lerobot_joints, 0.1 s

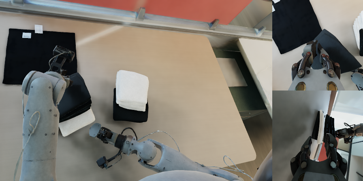R joints -75 -62 32 -90 -167 1 -3, 341 67 55, 51 80 -31, 7 32 94, 46. L joints 62 -88 -86 -87 80 -20 -67, 557 173 133, 58 -25 -78, -40 -92 0, 0. Camera 145 205 870, 39 -38 -84, -18 -92 34
{"right_j1.pos": -74.7, "right_j2.pos": -61.7, "right_j3.pos": 31.9, "right_j4.pos": -90.2, "right_j5.pos": -167.1, "right_j6.pos": 1.2, "right_j7.pos": -3.4, "right_grip.pos": 38, "left_j1.pos": 61.8, "left_j2.pos": -88.2, "left_j3.pos": -86.3, "left_j4.pos": -86.6, "left_j5.pos": 80.0, "left_j6.pos": -19.5, "left_j7.pos": -66.9, "left_grip.pos": 0}

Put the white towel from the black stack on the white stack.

{"right_j1.pos": -69.6, "right_j2.pos": -61.3, "right_j3.pos": 25.1, "right_j4.pos": -88.4, "right_j5.pos": -163.8, "right_j6.pos": 2.2, "right_j7.pos": 0.5, "right_grip.pos": 37, "left_j1.pos": 61.8, "left_j2.pos": -88.2, "left_j3.pos": -86.3, "left_j4.pos": -86.6, "left_j5.pos": 80.0, "left_j6.pos": -19.5, "left_j7.pos": -66.9, "left_grip.pos": 0}
